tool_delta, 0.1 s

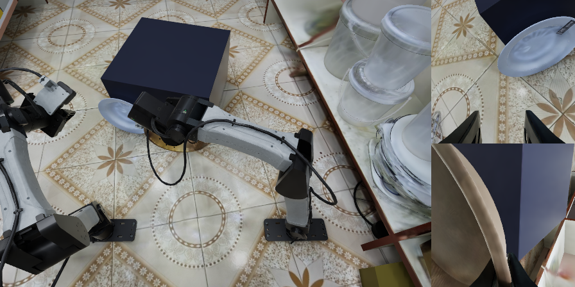R -93 541 447, -4 57 82, 12 -81 57, 7. L -413 532 438, 12 64 76, 78 41 -47, 35. Camera 829, 1 85 53, 100 -1 0

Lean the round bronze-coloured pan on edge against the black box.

R494494523495489505493 L500500500500500500501
